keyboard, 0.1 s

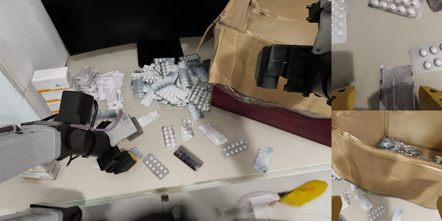R 210 264 300, 10 55 83, 99 1 -12, 94. L -130 540 312, 48 80 35, 49 8 -87, 64. Camera 573, -4 78 63, 100 5 0

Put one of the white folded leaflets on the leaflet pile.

L> a1 f2 s1
